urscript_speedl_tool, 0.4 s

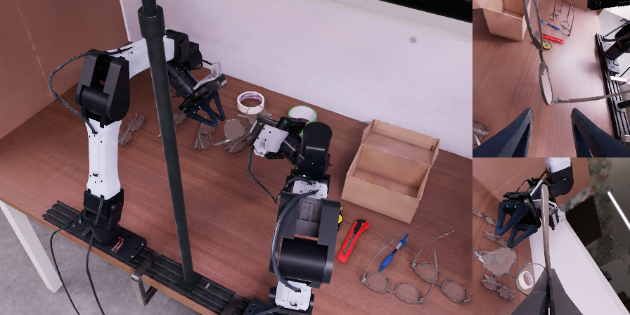R 58 713 817, -60 -6 80, 46 -84 28, 3. L -50 792 903, 68 57 -47, -38 -28 -88, 39. Camera 1021, 0 72 70, 100 0 0

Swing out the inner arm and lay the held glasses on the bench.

speedl(in_tool([-0.075, 0.109, 0.028, -0.30, -0.40, 0.45]), a=5) # right
rq_move(255) # right
speedl(in_tool([0.002, -0.004, -0.023, 0.04, -0.01, 0.04]), a=5) # left
rq_move(147) # left
